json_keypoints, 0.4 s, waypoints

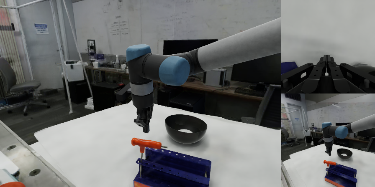R 739 138 82, 6 -16 -99, 38 -91 17, 2. Camera 321 538 405, 71 -64 -31, -67 -74 -2
{"arm": {"points": [732.0, 156.7, 200.0, 734.9, 147.9, 79.8, 743.0, 128.3, 83.4]}}

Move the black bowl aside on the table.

{"arm": {"points": [643.7, 87.5, 262.5, 639.4, 97.8, 139.0, 662.8, 41.0, 149.2]}}
